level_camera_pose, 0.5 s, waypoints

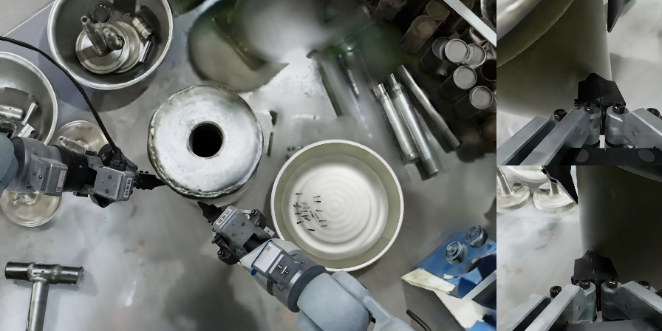R -74 1045 97, -63 58 52, 63 -1 78, 0. L -135 1032 131, 74 67 -1, -22 22 -95, 0. Camera 1160, 0 99 15, 100 0 0
R482761274437558552563499578000 L466758283574567499478522405000

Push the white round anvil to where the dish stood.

R482761275437558552563499578000 L465758283574567499479522405000
